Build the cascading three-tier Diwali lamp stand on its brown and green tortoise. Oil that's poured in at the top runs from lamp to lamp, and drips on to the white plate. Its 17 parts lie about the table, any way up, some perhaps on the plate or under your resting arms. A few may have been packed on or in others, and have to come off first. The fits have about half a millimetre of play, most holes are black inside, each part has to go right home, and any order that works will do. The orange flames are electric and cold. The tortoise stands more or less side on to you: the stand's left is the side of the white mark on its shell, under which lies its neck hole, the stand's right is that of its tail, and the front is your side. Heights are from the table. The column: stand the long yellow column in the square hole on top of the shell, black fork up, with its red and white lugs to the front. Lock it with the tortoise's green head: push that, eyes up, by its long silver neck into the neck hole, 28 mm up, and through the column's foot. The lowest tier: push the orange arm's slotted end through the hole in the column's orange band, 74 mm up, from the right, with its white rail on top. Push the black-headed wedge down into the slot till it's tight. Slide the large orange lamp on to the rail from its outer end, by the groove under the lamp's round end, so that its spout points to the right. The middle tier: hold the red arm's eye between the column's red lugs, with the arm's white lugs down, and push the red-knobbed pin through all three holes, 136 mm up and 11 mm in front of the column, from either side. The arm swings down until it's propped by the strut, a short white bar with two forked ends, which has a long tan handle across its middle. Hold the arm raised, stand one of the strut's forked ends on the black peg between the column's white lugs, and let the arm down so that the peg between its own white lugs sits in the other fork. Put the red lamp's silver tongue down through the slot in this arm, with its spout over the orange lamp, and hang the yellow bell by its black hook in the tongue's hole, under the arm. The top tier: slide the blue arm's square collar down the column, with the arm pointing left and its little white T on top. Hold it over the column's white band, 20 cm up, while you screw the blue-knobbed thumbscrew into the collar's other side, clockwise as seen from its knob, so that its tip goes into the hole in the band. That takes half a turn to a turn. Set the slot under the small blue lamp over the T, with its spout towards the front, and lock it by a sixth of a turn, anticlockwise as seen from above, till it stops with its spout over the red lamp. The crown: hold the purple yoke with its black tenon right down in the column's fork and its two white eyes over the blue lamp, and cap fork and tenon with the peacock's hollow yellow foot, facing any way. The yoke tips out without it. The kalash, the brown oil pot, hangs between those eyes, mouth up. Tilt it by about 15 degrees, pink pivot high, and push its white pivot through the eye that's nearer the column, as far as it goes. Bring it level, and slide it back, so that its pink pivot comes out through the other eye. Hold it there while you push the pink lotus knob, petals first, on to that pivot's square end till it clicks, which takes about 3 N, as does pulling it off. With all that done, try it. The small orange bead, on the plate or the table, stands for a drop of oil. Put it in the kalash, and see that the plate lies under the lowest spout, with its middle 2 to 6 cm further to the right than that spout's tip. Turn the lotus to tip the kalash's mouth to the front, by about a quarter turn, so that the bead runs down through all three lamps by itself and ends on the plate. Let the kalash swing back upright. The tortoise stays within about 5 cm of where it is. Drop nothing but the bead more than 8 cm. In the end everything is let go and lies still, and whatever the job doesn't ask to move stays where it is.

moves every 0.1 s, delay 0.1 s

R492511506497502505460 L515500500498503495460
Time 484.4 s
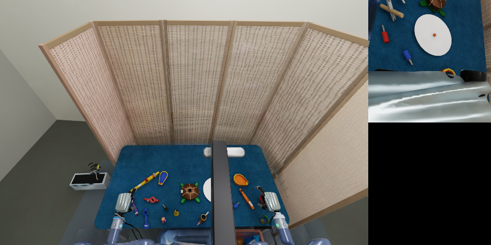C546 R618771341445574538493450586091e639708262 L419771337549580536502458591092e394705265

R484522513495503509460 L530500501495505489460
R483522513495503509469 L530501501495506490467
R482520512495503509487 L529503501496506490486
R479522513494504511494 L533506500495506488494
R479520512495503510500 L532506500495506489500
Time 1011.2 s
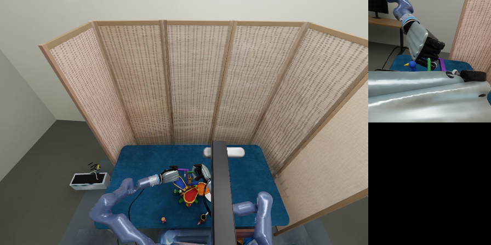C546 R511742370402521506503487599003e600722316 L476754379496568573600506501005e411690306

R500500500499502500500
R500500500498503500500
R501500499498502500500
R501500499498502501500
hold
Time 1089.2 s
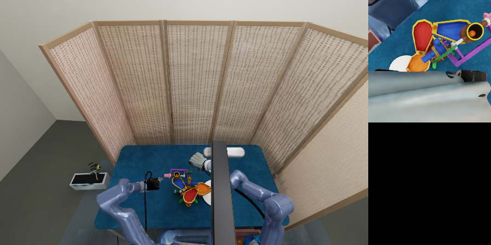C546 R518734373490598482422504563021e588659296 L460758367589485544494590544030e432662307

R513507499
R514507500
R510504500
R508503500
R507503500
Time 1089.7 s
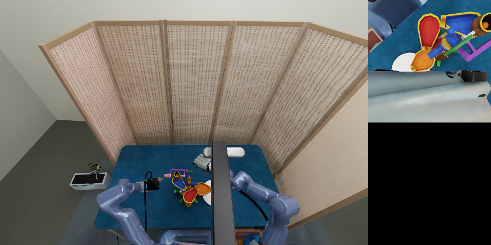C546 R524737373490598481422504563021e593661296 L460758367589485544494590544030e432662307

R507503501
R506503501
R506502500
R505501500
R503500501
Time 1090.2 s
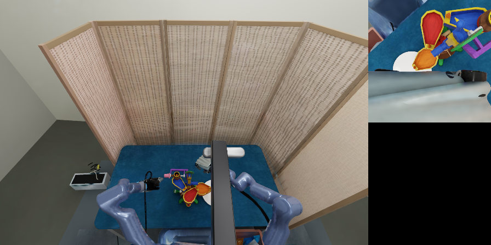C546 R528739372490598481422504563021e596662296 L460758367589485544494590544030e432662307

hold
hold
hold
R512499501 L497501500494500498513
R524499501 L495502500488501496513
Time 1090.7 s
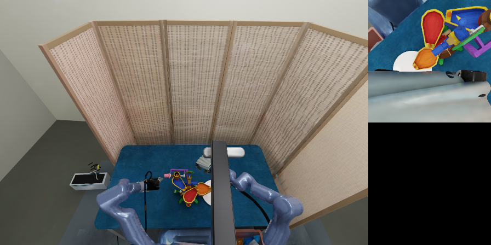C546 R529739372490598482422504562021e598663296 L459758367588484545494591542031e433662307

R521501501 L498503498491503498509
R516501500 L500503497492503499500
R516500500 L499501499491501498500
R519502501 L499501499492502498500
R514501501 L500502498494502498500
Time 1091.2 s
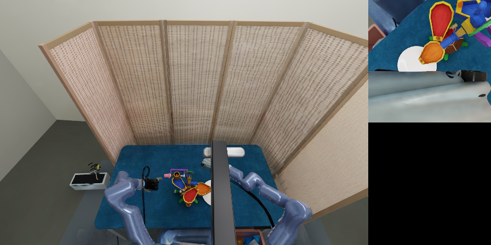C546 R538739373490598482422503562021e609669294 L457758367587488547499596527039e437666312

R506500500 L498501498491501497500
L495500497486500496500
L495499496484501496500
L495499496484502496500
L499500498488502497500
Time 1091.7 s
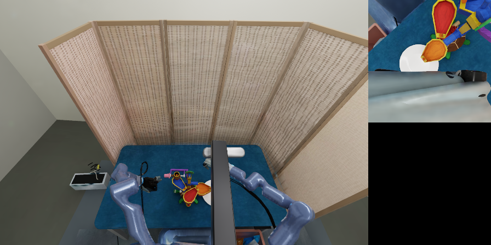C546 R541739373490598482422504563021e612671294 L455757367587492549506600507039e438672317

L504500499493501498500
L506500501495500498500
L505499502496500499500
L503500501
hold
